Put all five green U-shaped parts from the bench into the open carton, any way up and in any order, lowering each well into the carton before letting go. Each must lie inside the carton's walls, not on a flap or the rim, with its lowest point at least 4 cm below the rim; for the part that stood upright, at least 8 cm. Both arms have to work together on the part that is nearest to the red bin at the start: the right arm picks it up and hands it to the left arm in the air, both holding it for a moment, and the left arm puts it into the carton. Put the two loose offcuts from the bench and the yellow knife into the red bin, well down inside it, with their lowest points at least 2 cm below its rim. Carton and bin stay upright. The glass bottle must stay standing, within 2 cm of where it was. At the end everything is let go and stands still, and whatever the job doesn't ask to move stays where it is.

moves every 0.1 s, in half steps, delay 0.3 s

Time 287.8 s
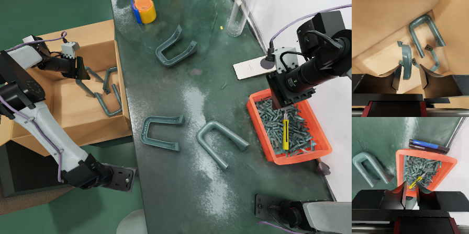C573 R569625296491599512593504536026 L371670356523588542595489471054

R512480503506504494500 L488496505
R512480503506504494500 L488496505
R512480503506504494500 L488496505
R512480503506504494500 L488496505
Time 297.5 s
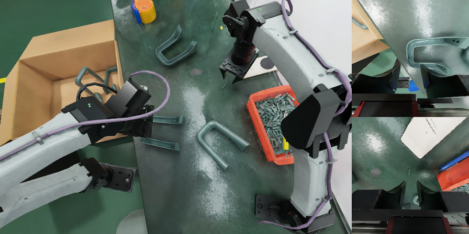C573 R539640329510599513582500442033 L458639280506596529599499484061

R494518500 L490500505508496503500
R494518500 L490500505508496503500
R494518500 L492500505508496503500
R494518500 L492500505508496503500
R492528499 L492510505508496505500
R490542499 L492520505508496505500
R490556499494498498500 L492534505508496505500
R488566501494498498500 L492542505506494504500
R490566503 L494544508508494505500
R490564499 L495542512508494505500
R490554499 L497536514510496503500
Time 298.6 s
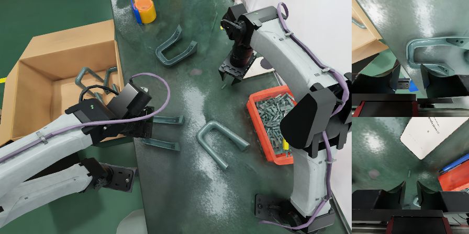C573 R539642328510599513582499442033 L458641280506596528599499484061

R490548503 L499530514510496503500
R492544505 L497524516510496501500
R492546503 L497524516510496503500
R492546501 L495524514510496503500
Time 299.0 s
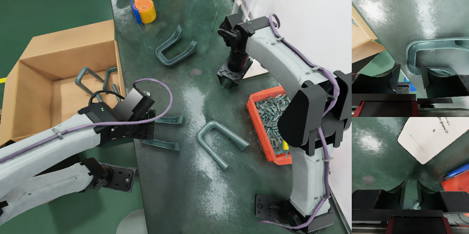C573 R539650329510599512582498442033 L458648280504596527599500485061

R494548500 L493526512510496503500
R494552496 L491524511510496503500
R494560496 L491526511510496503500
R496568494 L489532509508496505500
